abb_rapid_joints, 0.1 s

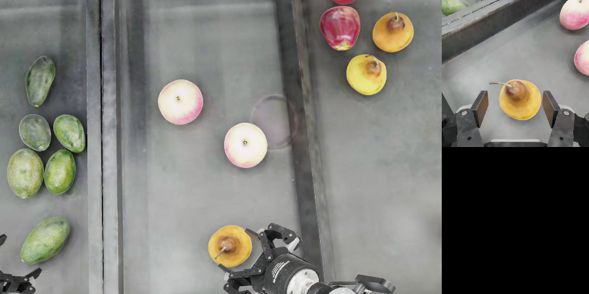R joints 4 3 36 74 9 -20 -2, 274 38 104, 43 59 -68, 81 -59 0, 70. L joints -9 52 -23 -58 -54 -21 28, 262 399 110, 49 -42 -76, 65 76 0, 80. Camera 110 63 1274, 28 0 -96, 1 -100 0
T_ROB_R: MoveAbsJ [4.3,2.8,35.9,73.9,9.0,-20.3,-2.1], vmax, fine, tool0;
T_ROB_R: g_MoveTo 70.2;
T_ROB_L: MoveAbsJ [-9.3,51.7,-23.2,-57.9,-54.0,-21.0,28.1], vmax, fine, tool0;
T_ROB_L: g_MoveTo 79.7;

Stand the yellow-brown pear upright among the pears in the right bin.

T_ROB_R: MoveAbsJ [7.0,4.5,33.6,68.9,11.8,-17.8,-0.7], vmax, fine, tool0;
T_ROB_R: g_MoveTo 70.3;
T_ROB_L: g_MoveTo 80.3;
